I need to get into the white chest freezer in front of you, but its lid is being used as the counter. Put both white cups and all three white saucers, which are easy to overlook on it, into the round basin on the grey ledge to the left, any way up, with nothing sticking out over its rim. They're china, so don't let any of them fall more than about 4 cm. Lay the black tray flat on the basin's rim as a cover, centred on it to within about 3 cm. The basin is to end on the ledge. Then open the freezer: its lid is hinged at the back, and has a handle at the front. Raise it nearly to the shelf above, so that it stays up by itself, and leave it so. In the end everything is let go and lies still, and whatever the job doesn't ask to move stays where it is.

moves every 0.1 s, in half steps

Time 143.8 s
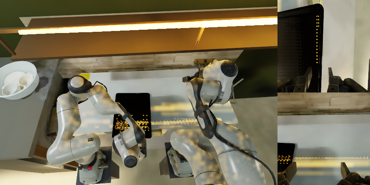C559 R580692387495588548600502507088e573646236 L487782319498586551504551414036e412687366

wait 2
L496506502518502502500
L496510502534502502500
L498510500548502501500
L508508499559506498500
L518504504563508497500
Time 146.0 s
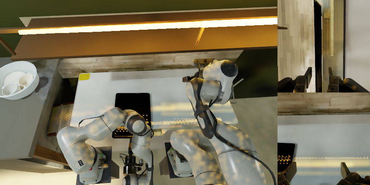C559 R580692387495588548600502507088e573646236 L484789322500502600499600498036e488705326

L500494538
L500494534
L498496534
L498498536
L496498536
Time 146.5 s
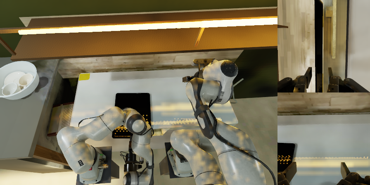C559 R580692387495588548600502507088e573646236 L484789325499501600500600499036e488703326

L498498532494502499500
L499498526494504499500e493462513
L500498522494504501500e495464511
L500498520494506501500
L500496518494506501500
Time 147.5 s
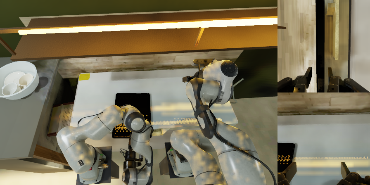C559 R580692387495588548600502507088e573646236 L483788329501503600500600497036e487697328

L500504500
L500506498
L500504496
L500504496
L500504496
L500504496
L500504496
L500504496
L500504496
L500502496500498500464
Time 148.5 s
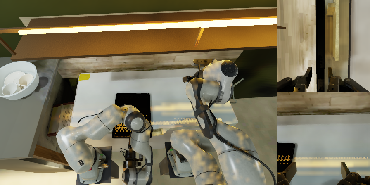C559 R580692387495588548600502507088e573646236 L484788329501503600500600497035e487697328

L500500496500498500464
L498500496500498500465
L498500496500498500480
L498456496500500500485
L498412496500500500485
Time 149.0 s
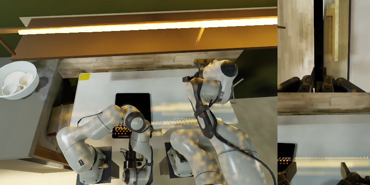C559 R580692387495588548600502507088e573646236 L484788329500504600500600496015e487697328

L496370498500500500485
L495334506
L494354515508500501490
L493386523510502501490
L491422523512502501490
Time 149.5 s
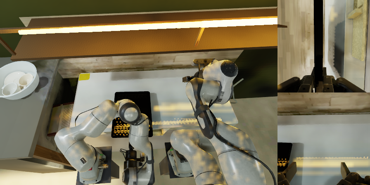C559 R580692387495588548600502507088e573646236 L485773327499508600501600492015e482686334

L488444515512502501490
L489454509510502501490
L491456509510502501490
L497458510510502499490
L501464506508502497490
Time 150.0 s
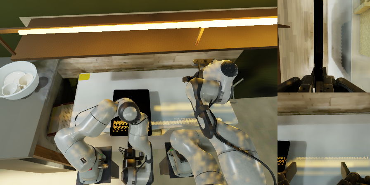C559 R580692387495588548600502507088e573646236 L483769329499505600499600495015e481683334

L504474502506502497490
L504486498
L502496496
L502504496
L500506496
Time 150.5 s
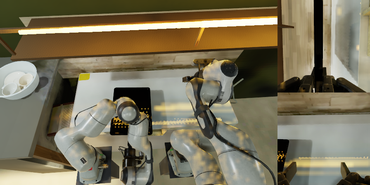C559 R580692387495588548600502507088e573646236 L484766329500503600500600497015e481680333

L500506498
L498506498
L498506500
L498506500
L498506500
L498506500
L498506500
L498504502e497506506
L497500508498494500490e491502513
L498494520498488500490e479494526
L494484534496480500490e461486542
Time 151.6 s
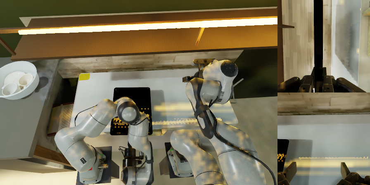C559 R580692387495588548600502507088e573646236 L484766330499503600500600497015e480680333

L490472553494472497490e441474560
L484460569492464497490e417460575
L480448586490460499490e396446583
L473434600490456499490e378434583
L464422611490454497490e363422575
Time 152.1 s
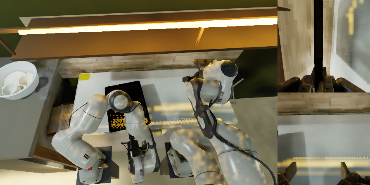C559 R580692387495588548600502507088e573646236 L481761340480506598504600495015e470678344

L453412620492452497490e350412566
L442404624494450495490e339408551
L428398627494450495490e331404536
L414394625494450495490e325402517
L398388624494450495490e321400498
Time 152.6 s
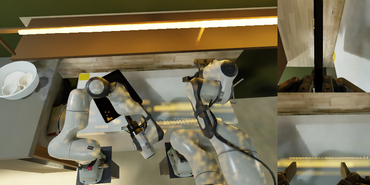C559 R580692387495588548600502507088e573646236 L469746361448510585509599494015e442666356

L382384618496450496490e320398476
L369382608498452498490e326398455
L361382597498454498490e334398435
L354380585500456500490e348398415
L349380570500458502490e364400399
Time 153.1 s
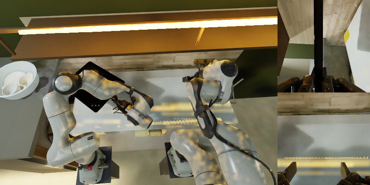C559 R580692387495588548600502507088e573646236 L444727380422512561513599497015e409654353

L347380556502458504490e382402386
L349382540501462508490e403406377
L352384528501464510490e421410373
L361390517501466512490e442414371
L371396506499470512490e460420371
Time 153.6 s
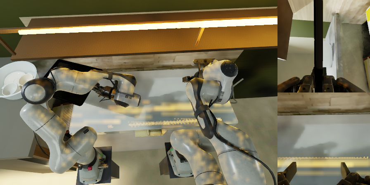C559 R580692387495588548600502507088e573646236 L412707386406511533512599500015e386643335

L383402499498472514490e477424377
L396410495498476514490e493430384
L410418492498480516490e505436396
L424426492496482516490e516442407
L441436491496486514490e523448420
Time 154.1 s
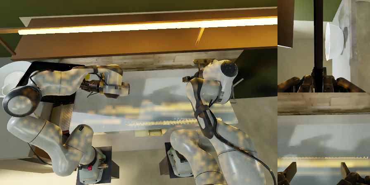C559 R580692387495588548600502507088e573646236 L392696382401508514508600500015e379636320

L456446495496492514490e528454433
L473456503499496512490e532460447
L487464509499500510490e532466461
L497472512499502510490
L498474514499504510490
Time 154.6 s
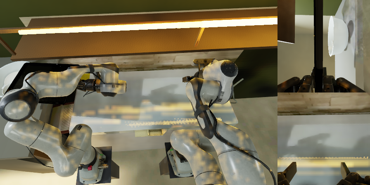C559 R580692387495588548600502507088e573646236 L388693380401507510507600500015e379634315

L498474514499504510490
L498474514499504508490
L498474514501504508490
L499476512501502508490
L499482510501502508490
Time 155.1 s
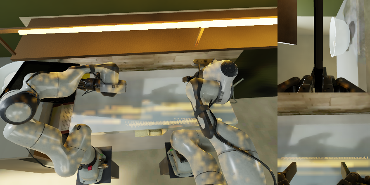C559 R580692387495588548600502507088e573646236 L388690381401505511505600499015e382631312

L499488508501502506490
L499494506
L499498506
L498502504
L498504504
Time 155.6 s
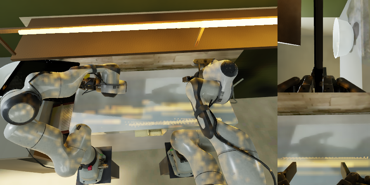C559 R580692387495588548600502507088e573646236 L388689382401501511501600499015e384629311

L498506502
L496506500
L496506500
L498506500
L498506500
L498506500
L498506500
L498506500
L498504500
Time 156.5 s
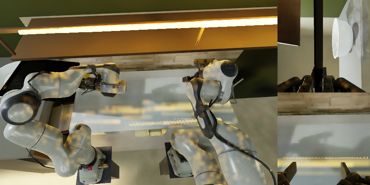C559 R580692387495588548600502507088e573646236 L388689382401503511502600499015e383630311

hold
hold
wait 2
L502496498
L502496498
L473500503
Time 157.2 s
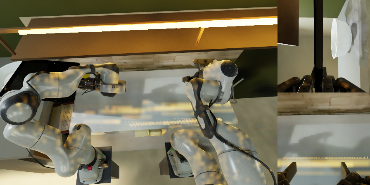C559 R580692387495588548600502507088e573646236 L387690382401503512503600499015e382631311

L445506510502502502490
L418512513
L402522513500502496490
L398532513499504492490
L402534515499506490490
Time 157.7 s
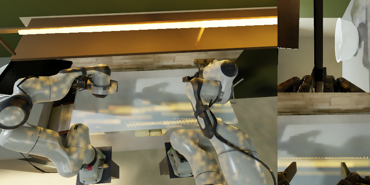C559 R580692387495588548600502507088e573646236 L372690385401499513499600500015e374633305

L406534516499506492490
L409532518499506492490
L413528519499506494490
L413526521499508494490
L413524521501508494490
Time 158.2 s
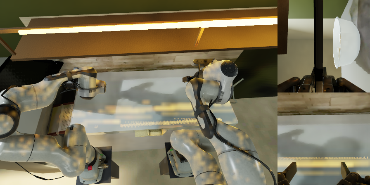C559 R580692387495588548600502507088e573646236 L354694389401501516501600499015e365638294

L413522521501508494490
L411522520501506494490
L411522522500506496490
L413522525500506496490
L411520526502506496490
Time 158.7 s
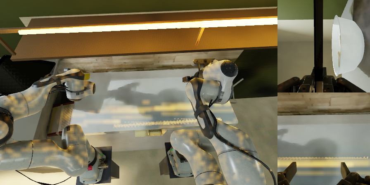C559 R580692387495588548600502507088e573646236 L337698391402501519501600498015e362640284

L408516528503506494490
L406512530503506494490
L404510530503506494490
L406510530502506496490
L412508529502506496490
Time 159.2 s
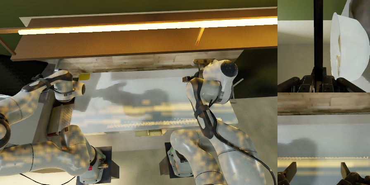C559 R580692387495588548600502507088e573646236 L320701394402502522502600498015e361641279

L431504527
L457508521
L480512518
L494516517
L498520520
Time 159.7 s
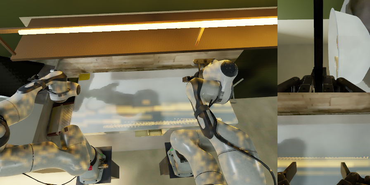C559 R580692387495588548600502507088e573646236 L313704395402503522502600497015e359643278

L500522520504504498490
L500522520506502499490
L500514518508502499490
L498510516508502501490
L496506516510502501490
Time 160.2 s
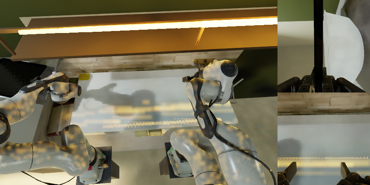C559 R580692387495588548600502507088e573646236 L313710396403504523503600495015e358643281

L496500514510500501490
L497502512510500501490
L497504512508500501490
L497502512508500501490
L497500512508500501490
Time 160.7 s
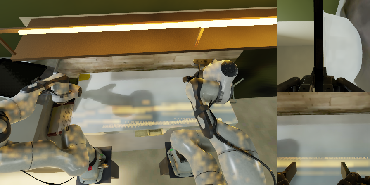C559 R580692387495588548600502507088e573646236 L313711396403504523503600496015e358644282

L497498512506500501490
L497498512506500501490
L497498510506500501490
L497498510506500501490
L499496510
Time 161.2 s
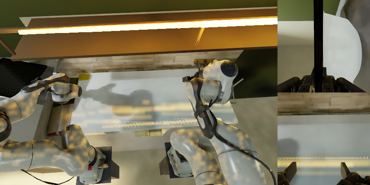C559 R580692387495588548600502507088e573646236 L313712397403504523503600498015e358644283

L499494508
L500494504
L500494500
hold
hold
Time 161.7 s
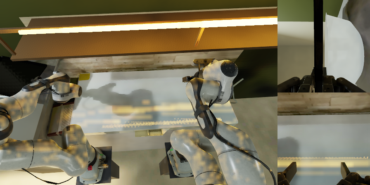C559 R580692387495588548600502507088e573646236 L313710398403502524502600500015e359643284

L500504496
L498504496
hold
hold
hold
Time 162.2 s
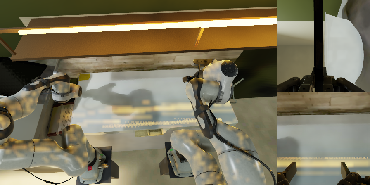C559 R580692387495588548600502507088e573646236 L313711397403502523502600499015e360642285

hold
hold
L500500500500500498519
L500500500500500498519
L500500500500500498519
L502502498500500498511
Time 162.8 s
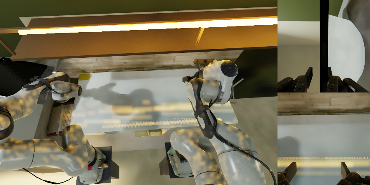C559 R580692387495588548600502507088e573646236 L312710398403502523502600500034e360642285

L502506496
L502508496
L502508496
L502508496
L502508496
L502508496
L502508496
L525508491
L548508487
L568506483
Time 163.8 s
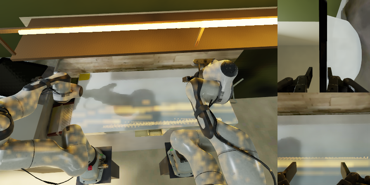C559 R580692387495588548600502507088e573646236 L316711397403503524503600499034e361641283

L579504480
L558480446500496486500
L538456414497494472500
L515430385494492459500
L498422371495492451500
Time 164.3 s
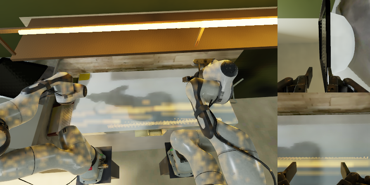C559 R580692387495588548600502507088e573646236 L327705385403515520514599494034e364641270

L493420366496492445500
L496422369498494441500
L506424376500496442500
L509428380500498442500
L509452420503500458500
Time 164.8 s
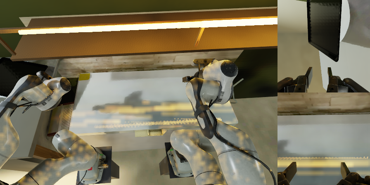C559 R580692387495588548600502507088e573646236 L326690362410543511542590491034e368658236

L503476458503502474500
L499498490502502486500
L500508504499500492500
L499506506
L499506508
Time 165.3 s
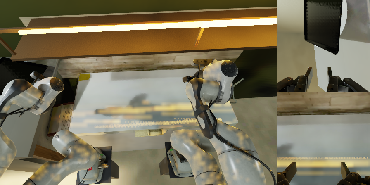C559 R580692387495588548600502507088e573646236 L327687356415551512550586492034e368667230

L499504508
L495502508
L493500505
L494498501
L496498500
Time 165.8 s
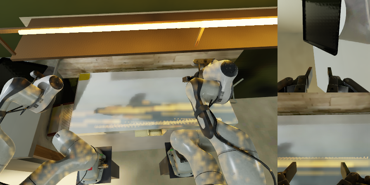C559 R580692387495588548600502507088e573646236 L327687357416552512552585492034e365667232

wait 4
R498500500e500500500
R492500501498500496500e498498502
R482498500499498492500e494498501
R468498500497498488500e492496503
R454498501496498481500e487494505
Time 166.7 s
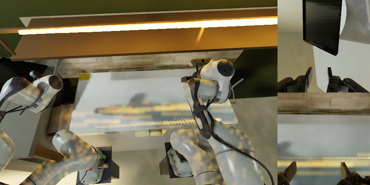C559 R577692387498588547600498509088e572646236 L326687357416553512552585492034e365667232

R442498500494498477500e485492506
R430500498495496473500e483492508
R420502495493496469500e483490508
R410504492494496465500e481490510
R403506489496496463500e479488512
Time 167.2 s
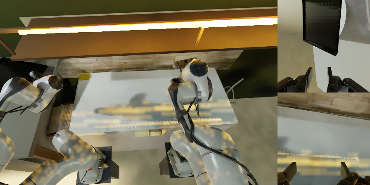C559 R563693386513588546597479512088e568646236 L327687357416553512552585492034e365667232

R397510487496494459500e479488512
R391516482499492456500e479488512
R386522475499492454500e476488513
R381530467501490452500e479490512
R380540461503488450500e479492510
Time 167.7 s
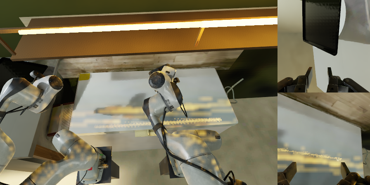C559 R542699381534580549586452518088e563648235 L327687357416553512552585492034e365667232

R380548453507486451500e481494508
R384556443509484451500e483498504
R387564433511482451500e488500503
R394572424513480451500e490502499
R401578417515478453500e494504497
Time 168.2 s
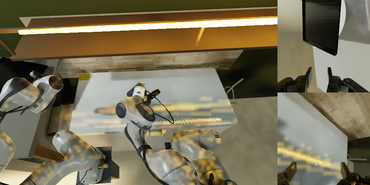C559 R522712369551561561563425521088e559652233 L327687357416553512552585492034e365667232

R411584410517476456500e498504496
R422586405519474458500e504506496
R435588400519472460500e509504495
R445588395520470464500e513504495
R457588395518470466500e517504496
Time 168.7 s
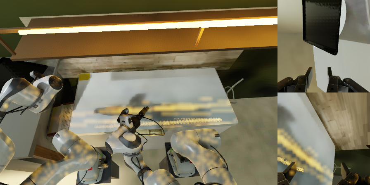C559 R510730351553536577536409519088e560657229 L327687357416553512552585492034e365667231

R469586396517470470500e519502496
R481582397517468472500e521500496
R491576402517468474500e522498498
R498570407515468477500e524496501
R506564412512470479500e524492501
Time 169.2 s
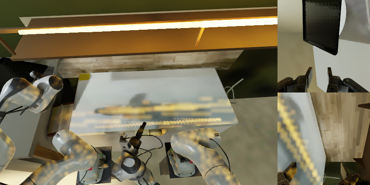C559 R508748334541517590514402512088e564662226 L327687357416552512552585492034e366667231

R509556420510472483500e522490502
R512546427509476487500e520488504
R511538437507478489500e517486506
R510528445505482490500e513484507
R507520456503486494500e511480509
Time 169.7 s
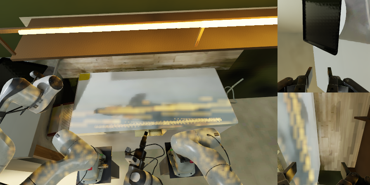C559 R512757324530508595503400507088e568664224 L327687357416552512552585492034e366667231

R504510466500490498500e507478511
R499500476500494500500e503476512
R496494479
R496494481
R496494483
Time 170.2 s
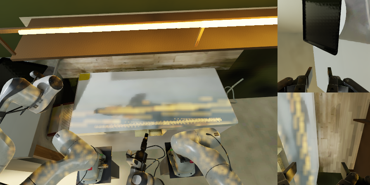C559 R512759322527506596501400506088e569664224 L327687357416552512552585492034e366667231

R496494483
R496494483
R498496484
R499498488
R501498494
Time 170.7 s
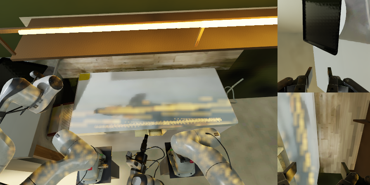C559 R512758320526507596502400507088e569662225 L327687357416552512552585492034e366667231

hold
R500498504
R497498506
R497498506
R497498506
R497498506
R499500506
R499500506
R499500506
R499530508500498500482
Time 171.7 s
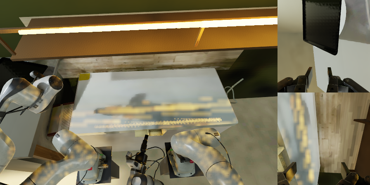C559 R512758319526508596502400507087e568661226 L327687357416552512552585492034e366667231

R501560512500498500482
R501574512500498500483
R501592512502500500483
R499602510502502502483
R493598505502502502484
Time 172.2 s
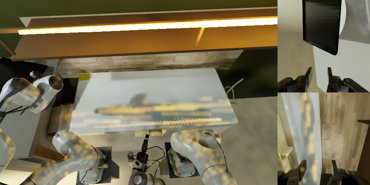C559 R513769322525507597500400507053e563668223 L327687357416552512552585492034e366667231

R493604505502502502482
R493608505502502502482
R496602504500502504484
R498606504500500504482
R500610504498502504483
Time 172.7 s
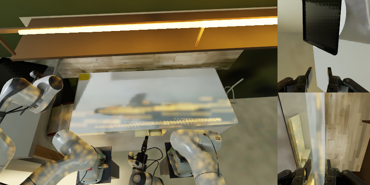C559 R513784324525506597500400506027e556681220 L327687357416552512552585492034e366667231

R500602502498502504484
R501606506498502502483
R501606508498502504484
R501600508498502504485
R502578520
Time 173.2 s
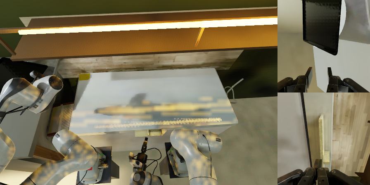C559 R513797326524506597500400506002e552693219 L327687357416552512552585492034e366667231

R501556528
R501540530496504504500
R503532525496504504490
R504528519494504503498e496524502
R504526515494504503498
